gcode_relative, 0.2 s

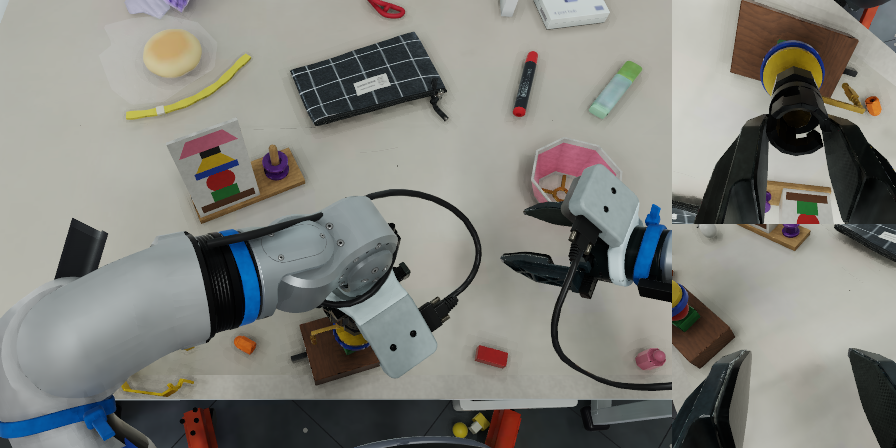R 274 -193 171, 52 64 -57, 78 -63 0, 59. L 233 -10 149, 2 -3 -100, -42 91 -3, 28. Camera 76 32 671, 43 -7 -90, -15 -99 0

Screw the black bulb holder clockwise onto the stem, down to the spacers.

T1 G91 G1 X0.0 Y0.0 Z0.0 A0.0 B0.0 C0.0 S58.9
T2 G91 G1 X0.0 Y-0.6 Z-1.1 A0.2 B-0.1 C-20.9 S0.0
